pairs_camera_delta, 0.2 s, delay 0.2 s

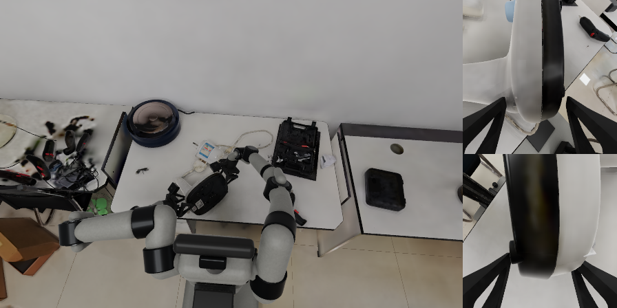R -43 126 1297, -38 78 49, -53 -62 57, 66. L -206 227 1213, 75 -4 66, 61 42 -67, 67. Camera 1284, 2 -52 -85

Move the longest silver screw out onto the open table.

R: position x=+15 y=-27 z=-16 rotation rx=+0.2 ry=+0.6 rz=+2.7 grip=+1 | L: position x=-21 y=+9 z=-14 rotation rx=+0.2 ry=-0.1 rz=-0.5 grip=+1
